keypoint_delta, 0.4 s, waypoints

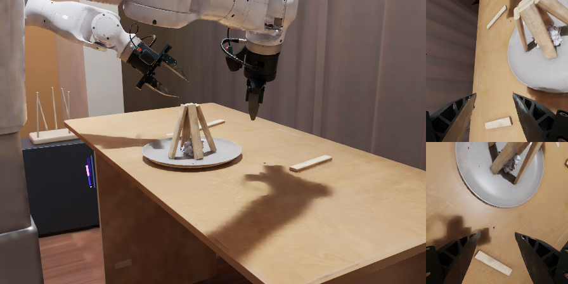R 96 231 1075, -7 94 32, 18 -31 94, 50. L -95 211 1312, 79 61 -2, -57 74 -35, 50. Camera 370, 0 27 96, 100 1 0

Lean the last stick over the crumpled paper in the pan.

R525505498553503486512503497 L534498546462526553489527495
